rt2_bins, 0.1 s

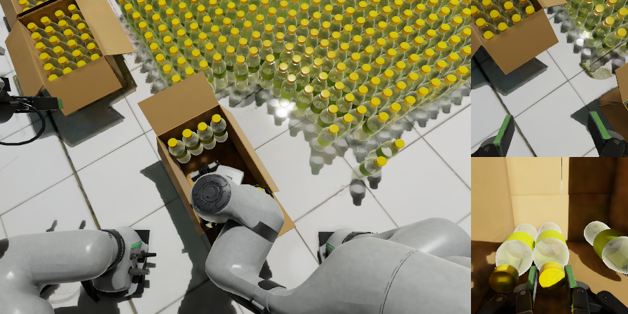R 119 11 168, 0 0 -100, 50 -87 0, 37. L 349 446 403, 48 1 -88, 1 -100 0, 91. Camera 59 -45 929, 28 4 -96, 1 -100 -4

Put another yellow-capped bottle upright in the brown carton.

0 128 128 133 128 128 128 148 128 128 128 128 128 128 0
